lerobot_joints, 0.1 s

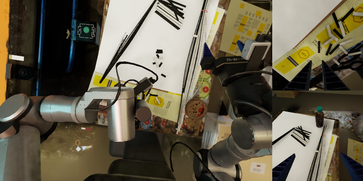R joints -12 -7 -6 -138 -14 87 -93, 443 -211 215, 81 13 -57, 16 -99 0, 103. L joints -44 35 -55 -125 48 107 56, 227 81 69, 3 -2 -100, -75 -66 -1, 25. Camera 312 51 700, -9 -1 -100, 10 -99 0
{"right_j1.pos": -11.5, "right_j2.pos": -6.6, "right_j3.pos": -6.2, "right_j4.pos": -138.4, "right_j5.pos": -13.6, "right_j6.pos": 87.2, "right_j7.pos": -93.2, "right_grip.pos": 100, "left_j1.pos": -43.7, "left_j2.pos": 34.7, "left_j3.pos": -55.0, "left_j4.pos": -124.9, "left_j5.pos": 47.8, "left_j6.pos": 106.5, "left_j7.pos": 55.9, "left_grip.pos": 24}

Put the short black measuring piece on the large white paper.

{"right_j1.pos": -11.5, "right_j2.pos": -6.6, "right_j3.pos": -6.2, "right_j4.pos": -138.4, "right_j5.pos": -13.6, "right_j6.pos": 87.2, "right_j7.pos": -93.2, "right_grip.pos": 100, "left_j1.pos": -44.8, "left_j2.pos": 33.6, "left_j3.pos": -56.2, "left_j4.pos": -123.3, "left_j5.pos": 48.4, "left_j6.pos": 107.0, "left_j7.pos": 55.6, "left_grip.pos": 24}
